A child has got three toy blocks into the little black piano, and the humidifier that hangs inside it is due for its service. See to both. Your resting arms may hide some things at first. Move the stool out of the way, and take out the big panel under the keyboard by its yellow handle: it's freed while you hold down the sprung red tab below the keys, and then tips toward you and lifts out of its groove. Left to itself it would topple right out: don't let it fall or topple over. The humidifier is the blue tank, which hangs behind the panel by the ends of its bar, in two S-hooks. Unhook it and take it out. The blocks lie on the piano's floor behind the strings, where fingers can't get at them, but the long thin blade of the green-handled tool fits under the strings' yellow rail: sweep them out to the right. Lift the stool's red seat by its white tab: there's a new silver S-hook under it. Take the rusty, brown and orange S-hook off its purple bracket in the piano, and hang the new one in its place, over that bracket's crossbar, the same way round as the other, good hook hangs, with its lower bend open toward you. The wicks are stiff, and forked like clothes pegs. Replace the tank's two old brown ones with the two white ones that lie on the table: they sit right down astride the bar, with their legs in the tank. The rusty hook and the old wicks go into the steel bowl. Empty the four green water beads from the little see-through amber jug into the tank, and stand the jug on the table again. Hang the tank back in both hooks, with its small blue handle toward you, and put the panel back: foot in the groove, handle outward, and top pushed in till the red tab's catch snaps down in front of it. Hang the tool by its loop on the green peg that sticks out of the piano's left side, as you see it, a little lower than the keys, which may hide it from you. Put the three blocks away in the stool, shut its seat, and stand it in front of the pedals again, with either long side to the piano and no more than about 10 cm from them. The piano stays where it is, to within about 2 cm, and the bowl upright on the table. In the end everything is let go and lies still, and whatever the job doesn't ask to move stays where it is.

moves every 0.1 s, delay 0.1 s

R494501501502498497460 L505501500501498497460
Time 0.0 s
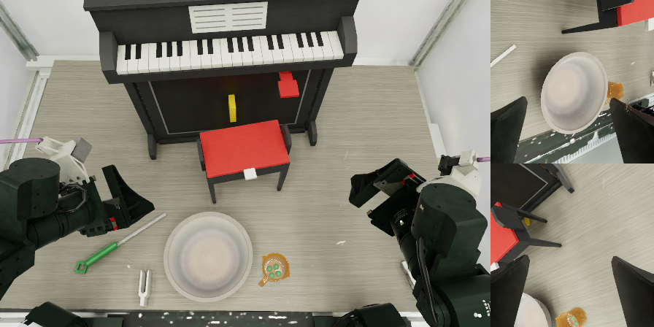C565 R559643306508550586584544467087 L451654299545566560583445499088

R488502502503495495460 L510502499502496495460
R479504504506492490464 L518504500504492489460
R474500507511490487491 L525500503508488485479
R471497510515489484494 L529497507511484481483
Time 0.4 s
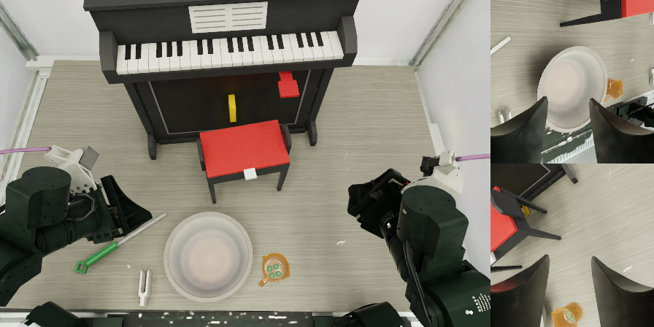C565 R553647305502551586588539474043 L454658296546566559582442501040

R472495512517489483500 L532493511512481478493
R473492514518490483500 L532490515513478476500
R472490515519491483500 L532488518513476474500
R471489516519490483500 L531486519514474473500
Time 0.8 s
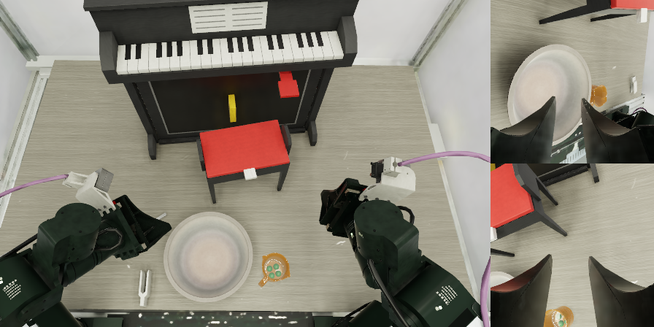C565 R541651306493543590597525495040 L464663293549556566572431505028

R469492518519490483500 L530483519514473472500
R469495524518490484500 L530483519513473471500
R468495529517490486500 L529482519513473470500
R478490525514494492500 L517479519511477475500
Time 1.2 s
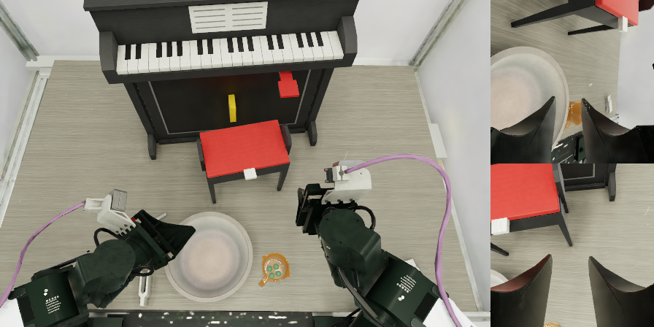C565 R530654309487534593599507512040 L475667292547542578558419509028

R482490531512496496500 L515477517511479475500
R486492536510497499500 L516475515511479475500
R487491535509497501500 L515482511509482478500
R491492525507497501500 L520489507509482478500
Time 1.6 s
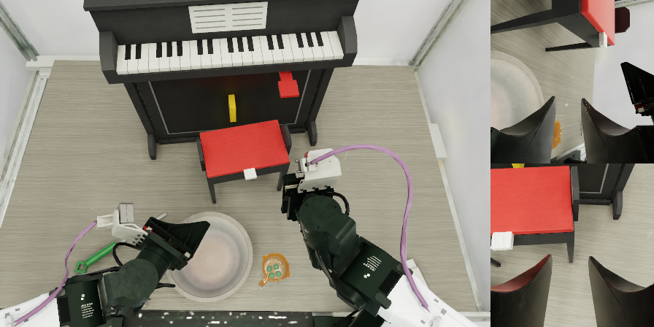C565 R525657318486531594599497516040 L482667294540529587543410510028

R492487512507497503500 L519487508510480475500
R495484505507497504500 L523487509511479472500
R497487504505499503500 L525488508510479471500
R499490503504499502500 L522482517510479470500
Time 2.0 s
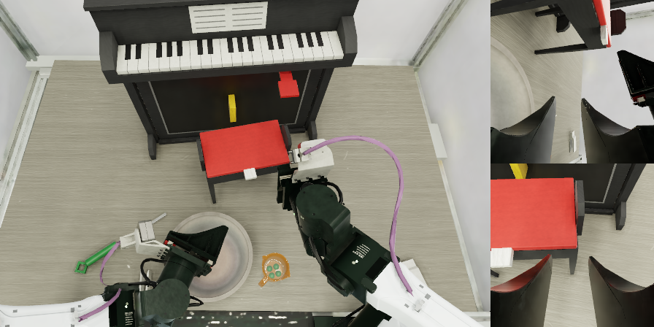C565 R523657322484528595598496518040 L490673293532519593532406508028

R500490502504500502500 L521474522510481470500
R500491502503500502500 L517469521508485472500
R501493501 L511471520506489478500
R501495501 L504475520504492485500
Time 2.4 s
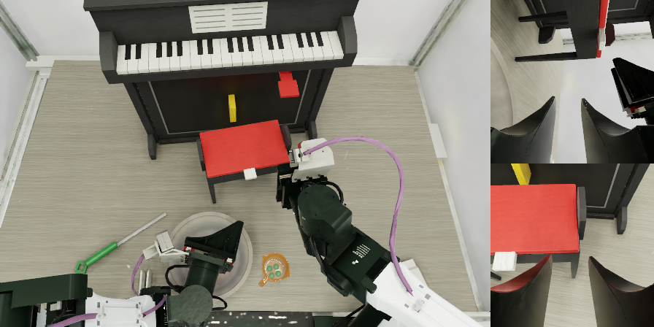C565 R522656323483526595598497518040 L497674297523507597513401504028

R501497500 L502481521503493490500
L503488519503495494500
L505493516502497497500
L506495514502498498500
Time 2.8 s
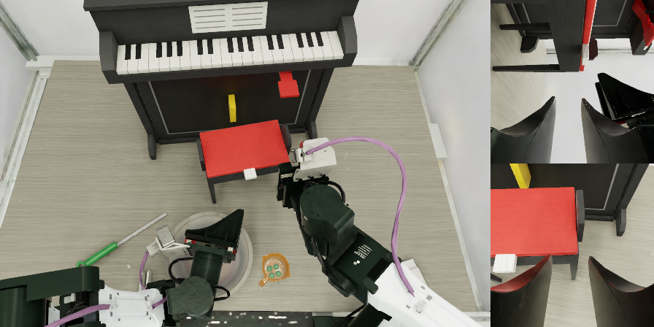C565 R523655323483525595598498518040 L497670302517503598503400502028

L507494513
L508494513
L508494511
L508494508
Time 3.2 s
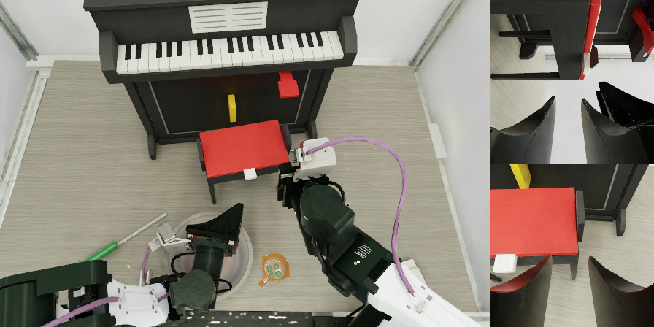C565 R523655323483525595598498518040 L497670305515502599502400502028

L507494505
L507494503
L507494503
L507495503
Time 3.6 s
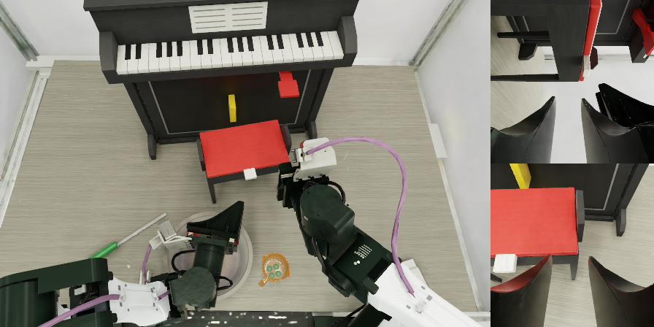C565 R523655323483525595598498518040 L498670305515502599502400502028

L506495503
L503498503
hold
hold
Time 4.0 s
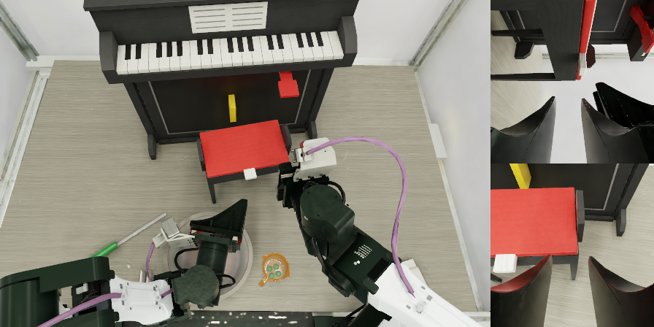C565 R523655323483525595598498518040 L499669306516501599501400501028

hold
hold
L502500505500499499472
L504500511500498499472
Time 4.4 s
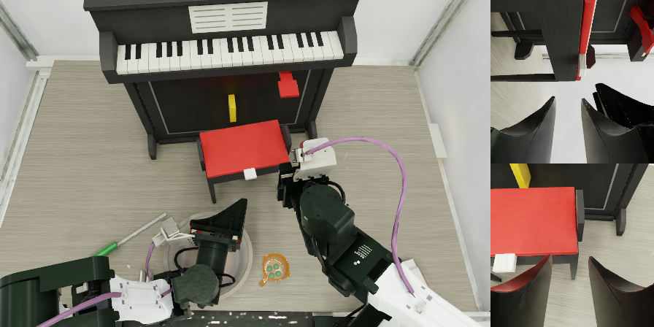C565 R523655323483525595598498518040 L499669307516501599501400501024

L505500516499498500482
L505501518
L505502520499499501500
L506505522
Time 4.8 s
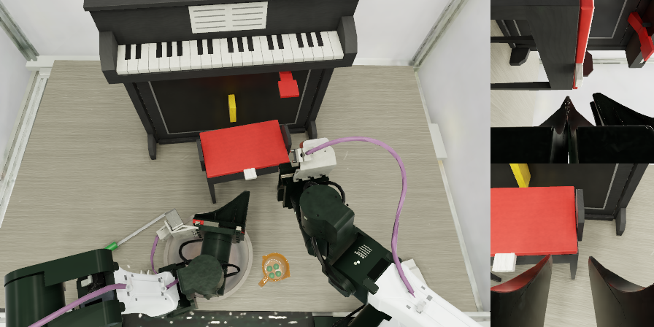C565 R523655323483525595598497518040 L500668312513500599500400500000

L506507522
L505507522
L504506513
L504505506
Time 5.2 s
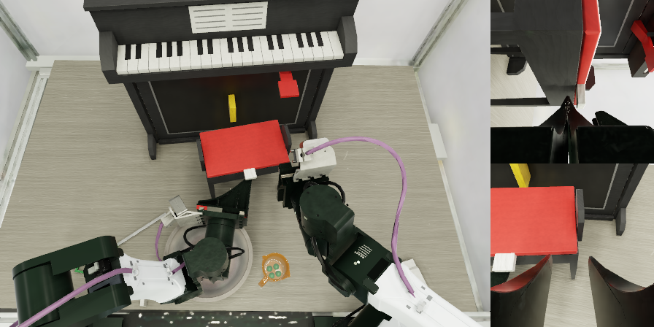C565 R523655323483525595598497518040 L501668319511500599500400500000

L503505500
L503505498
L502504499
L501504499
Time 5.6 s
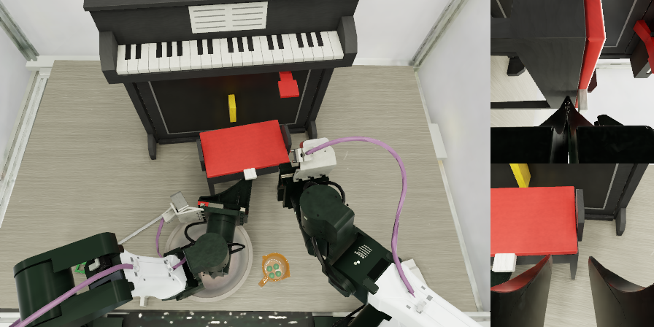C565 R523655323483525595598497518040 L502668320513500599501400500000

L501493499
L501481500
L500468502
L498454504
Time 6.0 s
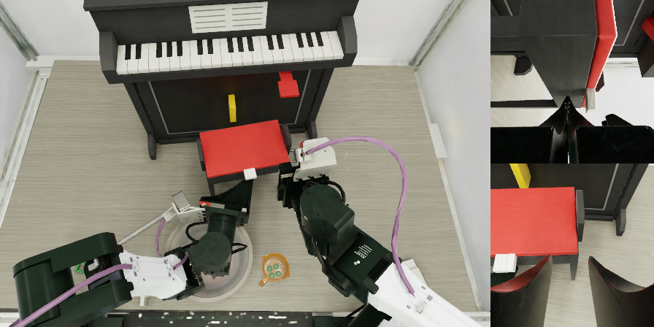C565 R523655323483525595598498518040 L503669320513503599504400503000

L496448508501499496500
L494451512
L493456517
L492460519
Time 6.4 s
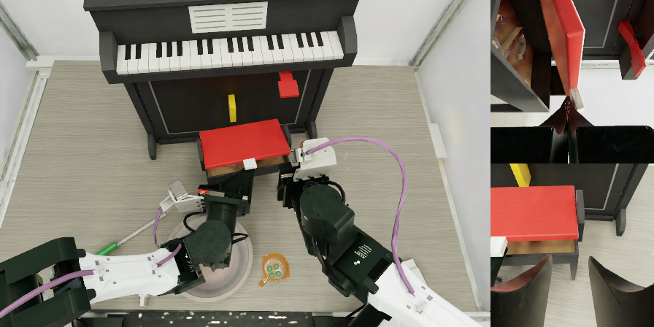C565 R523655323483525595598498518040 L503657323513502599502400502000

L491461521501498499500
L491463521502497499500
L493469515502497498500
R501500506 L495477507
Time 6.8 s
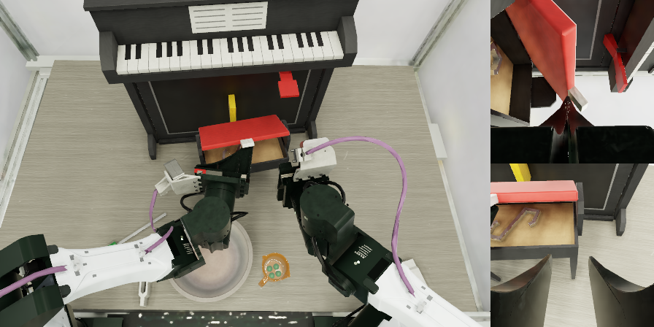C565 R523655323483525595598498518040 L502649330510503599502400502000

R502500513500499500500 L495482501
R503500517 L495484499
R502501518 L495483499502500498500
R499501515501497500500 L495482499503500497500
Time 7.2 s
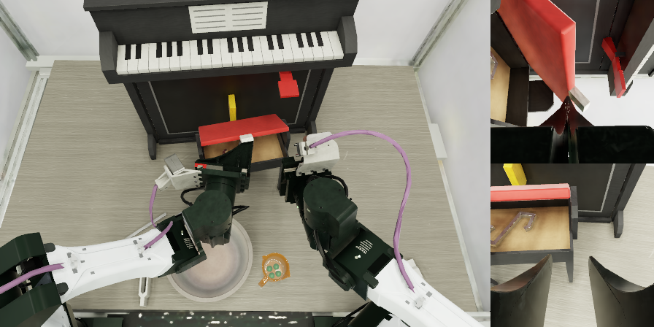C565 R525655326484526595599498517040 L502648331510503599503400503000

R497500511501496500500 L494482499503499497500
R498499511501497500500 L494482500503499497500
R498499511 L495486500502499498500
R499499512 L497492501
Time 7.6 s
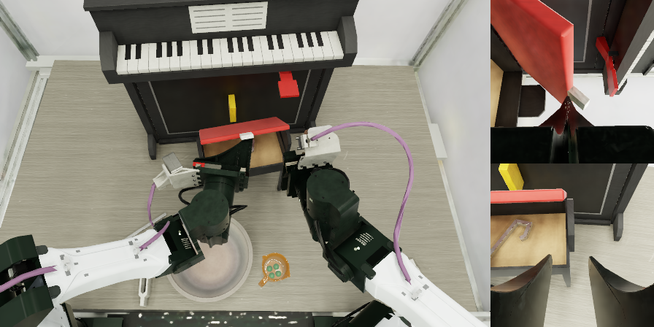C565 R525655328483526595598498518040 L501645330511502599502400502000

R499499513 L499498501
R500499511
R499499508
R499499505
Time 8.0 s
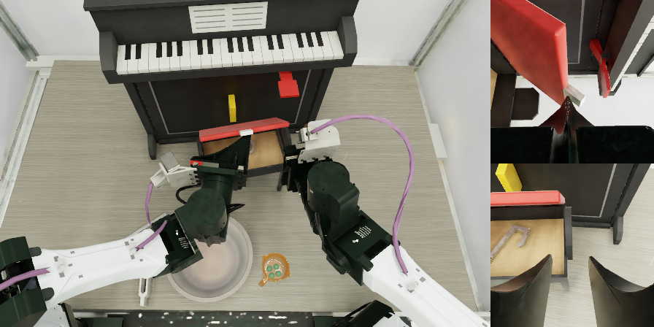C565 R525655331482527595598498519040 L500644330510501599501400501000

R499499504
R499499504
R499499504
R499500504
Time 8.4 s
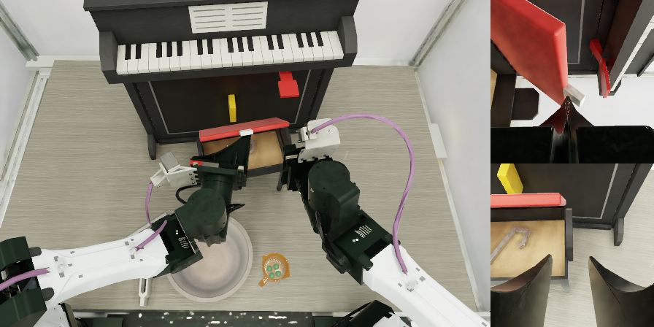C565 R525655331482526595598498519040 L500644330510501599501400501000

R500500503
hold
L501502500
L501502500
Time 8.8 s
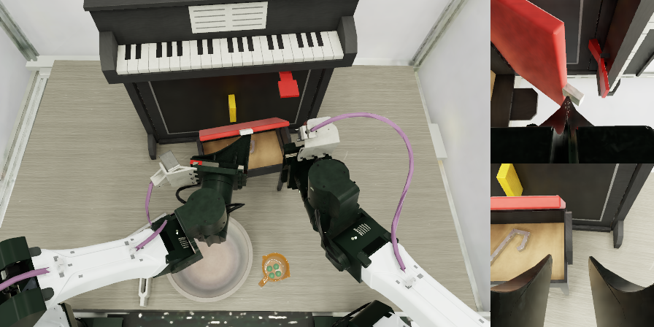C565 R525655332482525595598498519040 L500643330510501599501400501000

L501502500
L501502500
L500503500
L500502500
R499503504 L500503500
R497505509500499500500 L500502500
R496507514 L500503500
R496506516 L500502500
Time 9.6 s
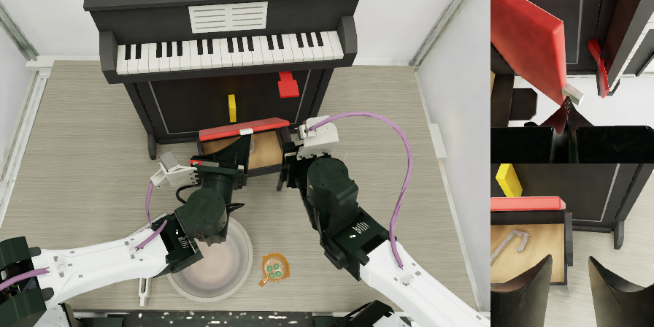C565 R525656333482526595598498520040 L500643330510501599501400501000

R495503517 L500502500
R494500517 L500502500
R495498512503499501500 L500502500
R496498511 L500502500
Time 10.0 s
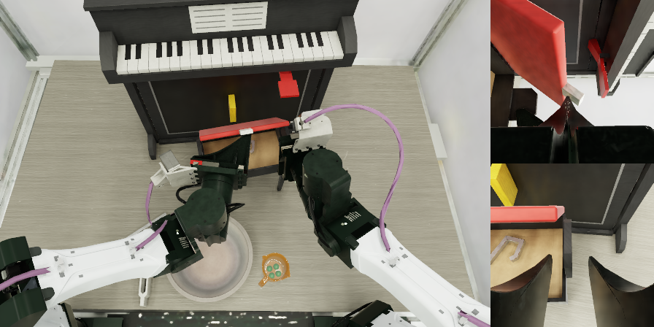C565 R524659338482527594598498520040 L500643331510501599501400501000

R497498509 L500502500
R497500511
R497500508
R497500508
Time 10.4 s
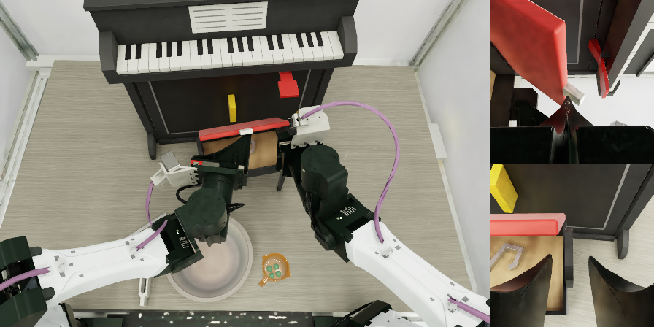C565 R523660341481526595598498520040 L501643331510501599501400501000

R497499508
R498499510
R498500508
R499499505
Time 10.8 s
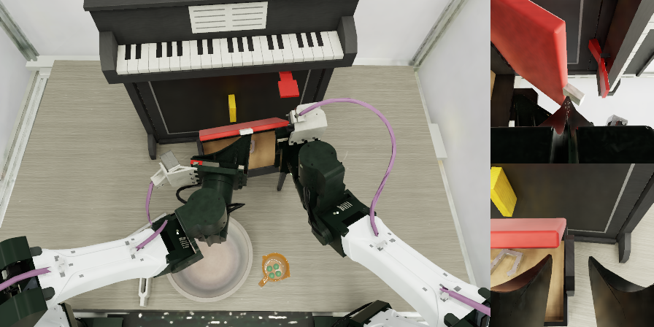C565 R522661343481526595598498520040 L501643331510501599501400501000

R499498502
R499497502
R499498502
R500498501
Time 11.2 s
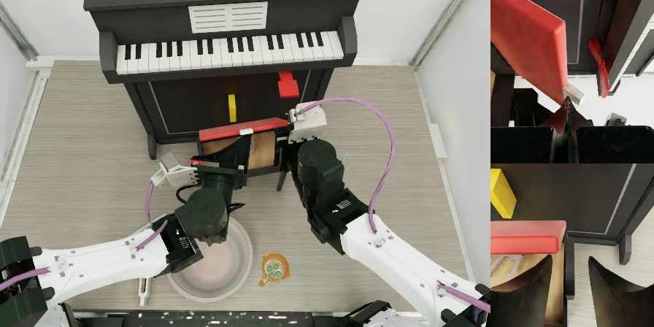C565 R522661344481525595598498521040 L501643331510501599501400501000

hold
hold
hold
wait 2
R500500500500500500460
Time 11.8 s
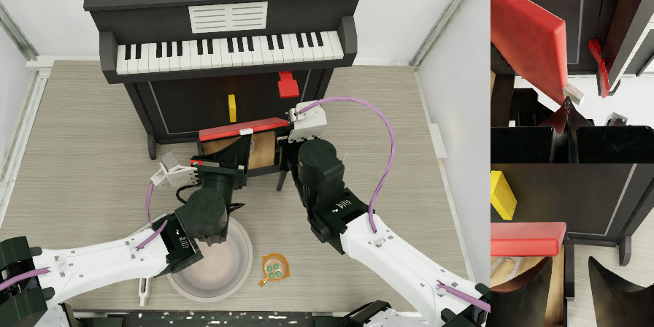C565 R522660344481525595598498521040 L501643331510501599501400501000

R500500500500500500460
R500500500500500500474
R499500500500500500494
R499500500500500500494
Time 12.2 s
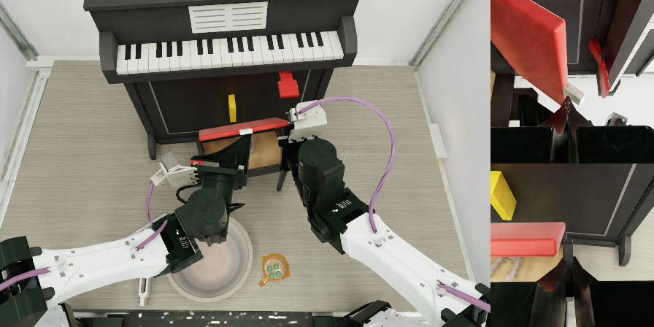C565 R522660344481525595598498521007 L500644331510501599501400501000

R499500500500500500494
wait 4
L498497507501499500500
L497494514501498500500
L496491521502497500500
L496486524502496499500
L497484526503497499500
L497486526503497499500
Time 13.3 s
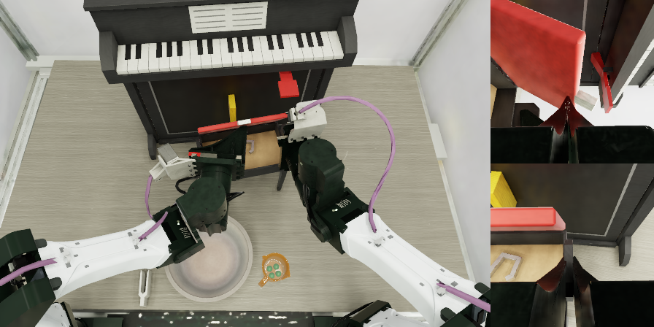C565 R522660344481525595598498521007 L498644336506501600501400501000

L497491526503497500500
L498493524503497500500
L500492517503499500500
L500490514504499499500
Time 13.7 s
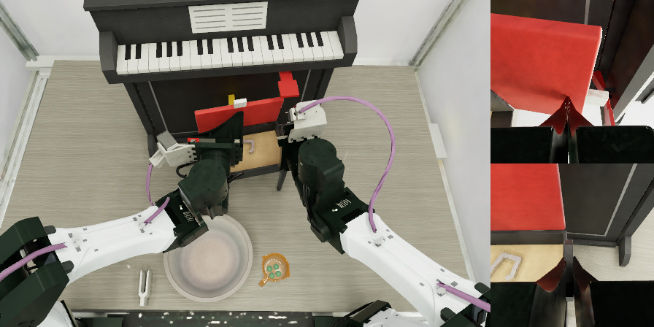C565 R522660344481525595598498521007 L497644344502501600502400501000

L500487513504499498500
L500487514504499498500
L500487511504500498500
L500487509504500498500
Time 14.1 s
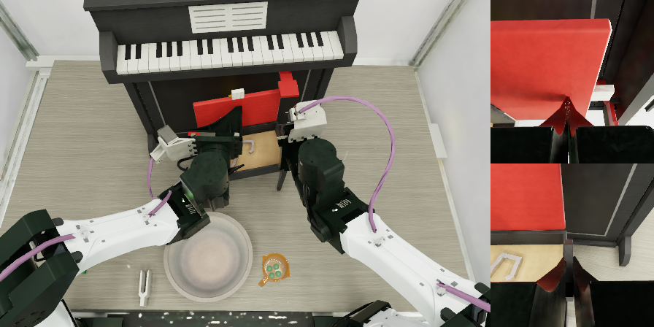C565 R522660344481525595598498521007 L496645348500501600502400501000

L501487508504500498500
L501487510504499498500
L500488511504499498500
L500488510504499498500
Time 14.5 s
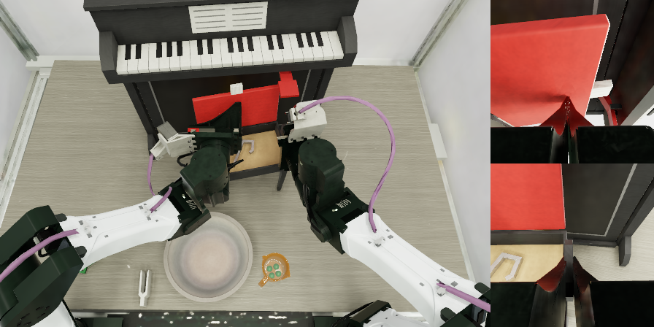C565 R522660344481525595598498521007 L496645350499500600502400500000

L500488507504500498500
L501489504503500499500
L501489503503500499500
L502489502503500499500
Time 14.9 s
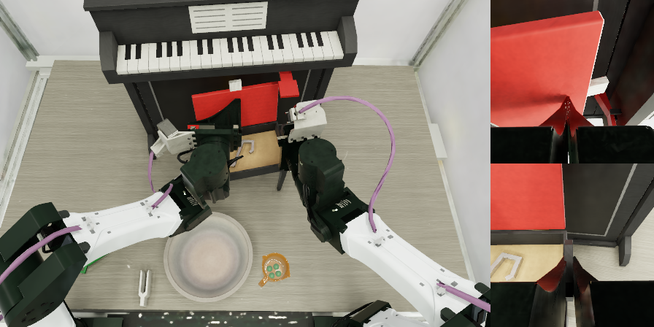C565 R522660344481525595598498521007 L495645352498499600502400499000

L502489502503500499500
L501489502503500499500
L501491501503500499500
L500493500
L501497500
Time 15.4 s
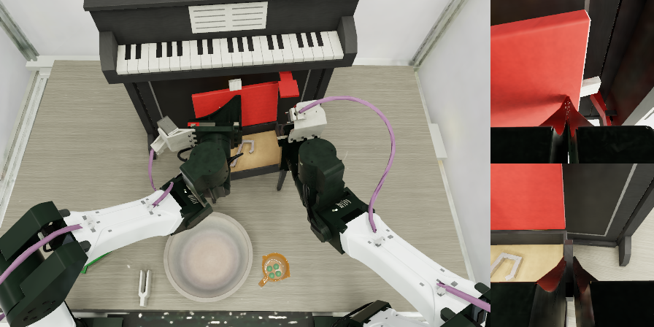C565 R522660344481525595598498521007 L495643353498497600502400497000

hold
hold
hold
hold
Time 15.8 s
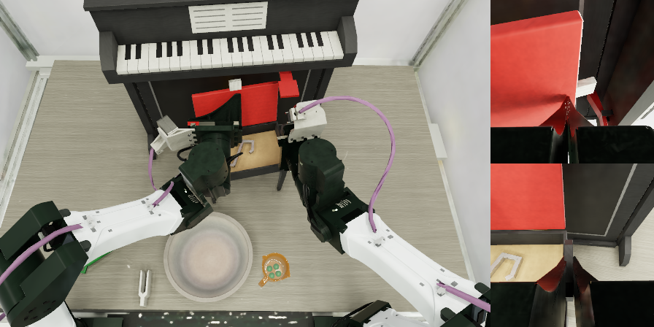C565 R522660344481525595598498521007 L495642353498496600501400496000

L501502488
L501502478
L501503463
L498505452
L494499449
R501492500 L486497449500498502500
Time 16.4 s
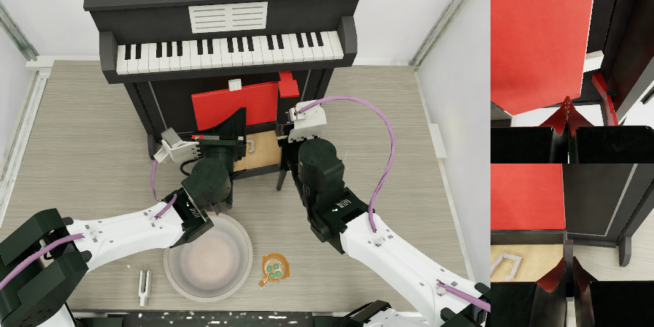C565 R522660344480525595598498521007 L498645344502497600503400497000

R500483500 L480497452500497506500
R500480499 L478497461500496506500
R500481499 L475497466500497512500
R501483499 L473501470500498517500
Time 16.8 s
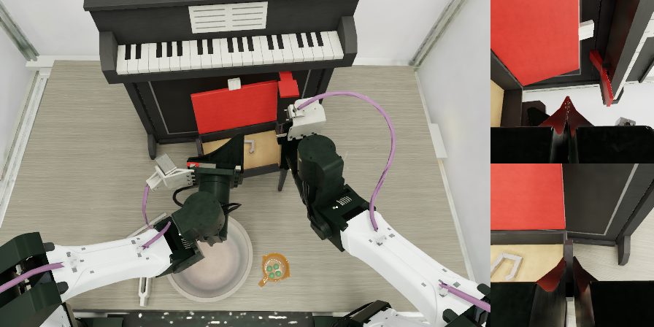C565 R522660344481527594598497521007 L497644331503496600507400496000

R501484499503500502494 L469507472499499524500
R501484499503500502494 L469507474500499527500
R501484499503500502494 L470509479499500529540
R500485500503500502494 L471514482499500532540
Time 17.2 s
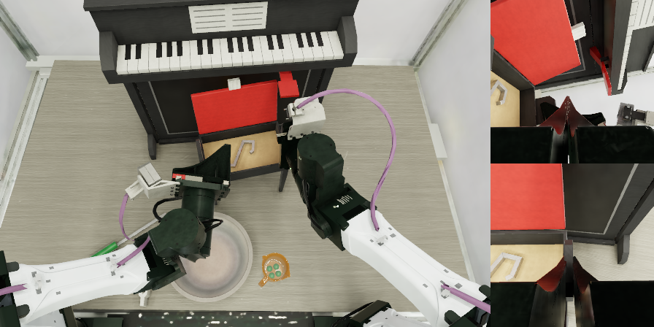C565 R522659344481528594598496521007 L490642324505495600524403494003

R499486501503500502494 L472517483498501533533
R498487502504500503494 L472518484498501534500
R499490502503500502494 L474519484497503535500
R499493502503500502494 L475520484497503535500
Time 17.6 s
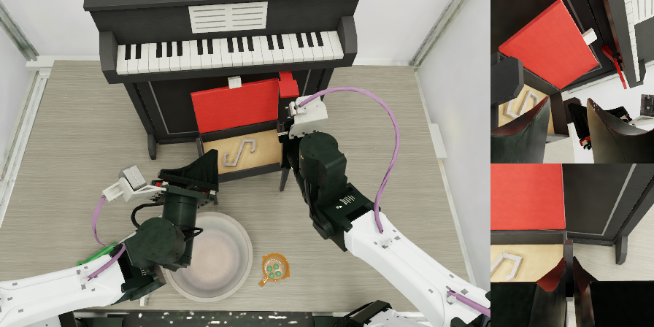C565 R522657343481527594598496521007 L483642320505496600547412494040

R499495502 L475522484497504535500
R499496502 L475524484497504536500
R499496502 L474526485496504536500
R499498501 L473525485496504536500
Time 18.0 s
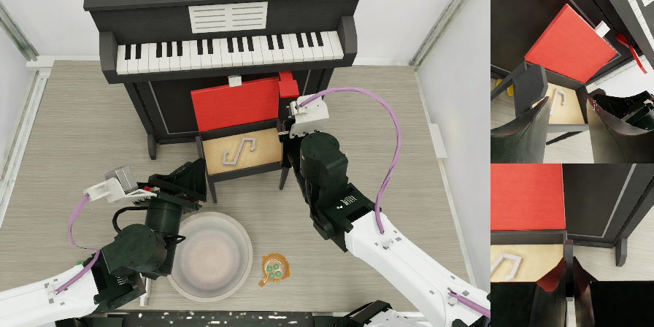C565 R522656344481526595598497521007 L477642316509497600568427492040

L473526486496503536500
L472527486496503536500
R500503500 L471529486496503537500
R501503500 L471529486496503537500
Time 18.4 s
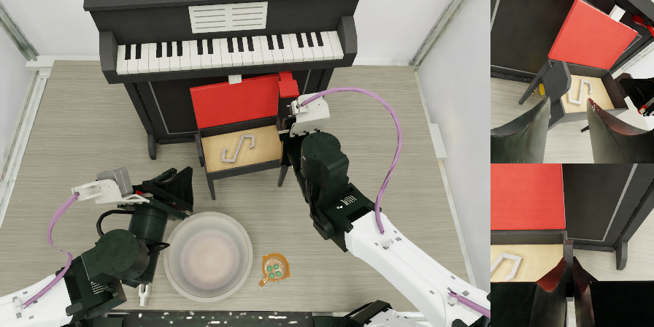C565 R522655344480524595598497521007 L471643313513500599585448489040

R501504499 L471528487496502535500
R500504499 L474527488496502532500
R500504499 L477527490496502529500
R500504499 L483526492496501522500
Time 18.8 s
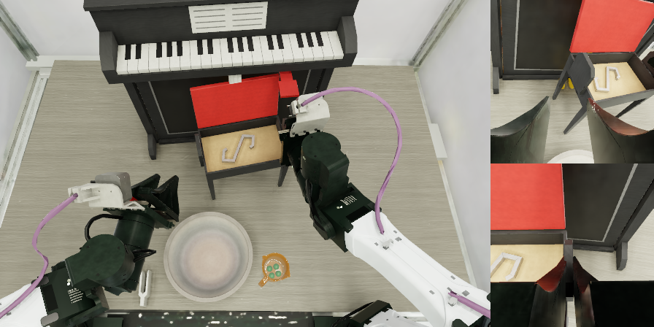C565 R522655344480524595598497521007 L465644310515504599595472487040

R501504500 L485525493497501519500
R500503499 L485523493497500517500
R500503499 L484522492497501516500
R500503499 L484518492497501515500
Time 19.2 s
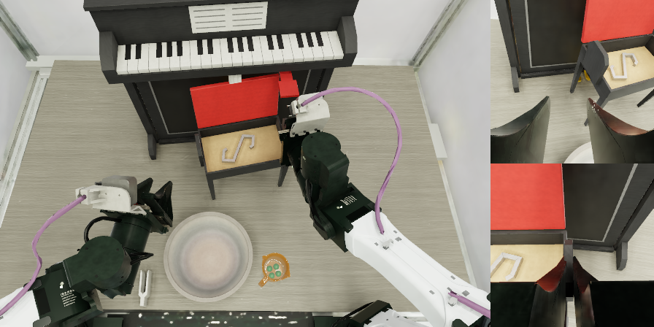C565 R522655344480524595598497521007 L462647309515507599598486486040

R501504500 L485518491497501515500
R501503500 L487519493497500514500
R500503499 L490519494497500511500
R500503499 L492518495498500508500
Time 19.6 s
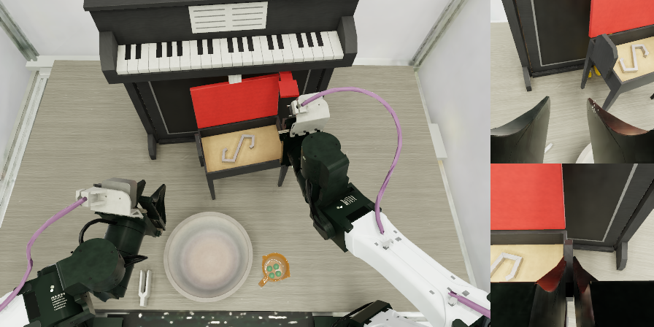C565 R522655344480524595598497521007 L459647308515509598599495485040

R500503499 L494516496498500506500
R501503500 L494515496498500504500
R500503499 L495514496498500503500
R500503499 L495513496498500503500
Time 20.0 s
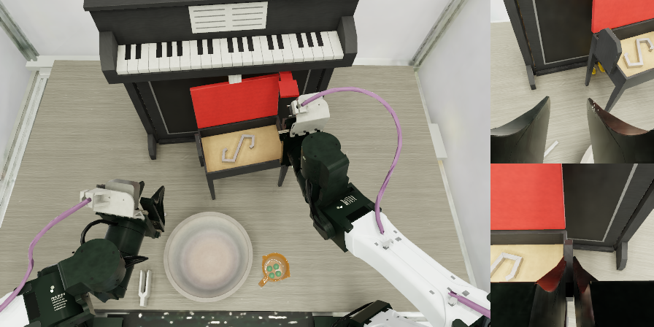C565 R522655344480524595598497521007 L459649307515510598599499485040

R500503499 L497508497
R501503500 L498504499
R501503500
R500503499
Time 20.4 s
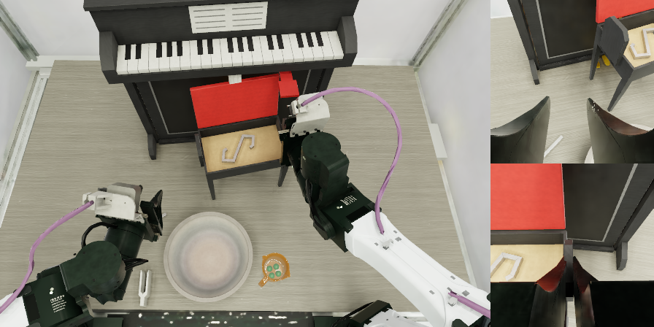C565 R522655344480524595598497521007 L457651307515512598599501485040

R500503499
R500502500
hold
hold
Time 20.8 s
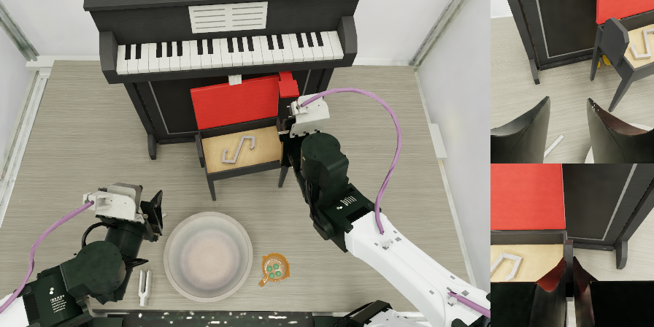C565 R522655344480524595598497521007 L457651307515512598599502485040

hold
R503500502499497500494
R506500504500493500494
R510500506500489500494
R513499507501486499494
R512498504501483498494
